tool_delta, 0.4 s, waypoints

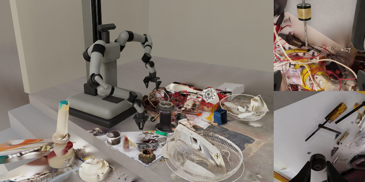R 31 869 1598, 1 100 0, 96 -1 -27, 18. L 123 664 1892, -2 100 0, -84 -2 55, 89. Camera 938, 0 34 94, 100 0 0

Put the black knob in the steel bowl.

R404377452500499519482 L502500499500500500499
